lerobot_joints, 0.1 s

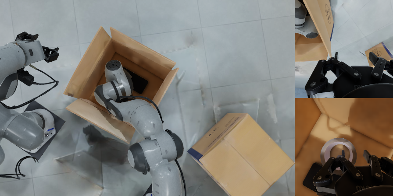R joints 39 66 19 -80 -12 121 28, 318 133 62, -35 -21 -91, -52 85 0, 58. L joints 3 -64 8 -161 6 125 7, 345 430 589, 47 2 -88, -1 100 2, 88. Camera 317 3 1751, 6 -1 -100, 56 -83 4
{"right_j1.pos": 39.2, "right_j2.pos": 66.5, "right_j3.pos": 19.2, "right_j4.pos": -79.7, "right_j5.pos": -11.9, "right_j6.pos": 120.5, "right_j7.pos": 28.3, "right_grip.pos": 66, "left_j1.pos": 2.7, "left_j2.pos": -64.0, "left_j3.pos": 8.4, "left_j4.pos": -161.1, "left_j5.pos": 5.7, "left_j6.pos": 125.2, "left_j7.pos": 6.8, "left_grip.pos": 100}

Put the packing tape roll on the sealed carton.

{"right_j1.pos": 39.6, "right_j2.pos": 67.9, "right_j3.pos": 18.9, "right_j4.pos": -78.3, "right_j5.pos": -12.0, "right_j6.pos": 120.6, "right_j7.pos": 28.2, "right_grip.pos": 67, "left_j1.pos": 2.7, "left_j2.pos": -64.0, "left_j3.pos": 8.4, "left_j4.pos": -161.1, "left_j5.pos": 5.7, "left_j6.pos": 125.2, "left_j7.pos": 6.8, "left_grip.pos": 100}
